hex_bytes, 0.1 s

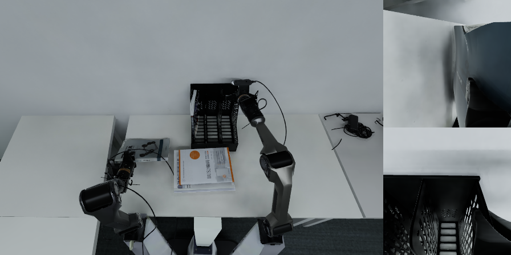R 217 777 713, 0 58 81, 100 0 0, 4. L -325 933 451, -3 50 86, 2 -86 51, 18. Camera 1021, -2 83 55, 100 3 0

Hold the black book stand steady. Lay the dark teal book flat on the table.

800800800800800800FFF7FC7D381B82E80C806AE0
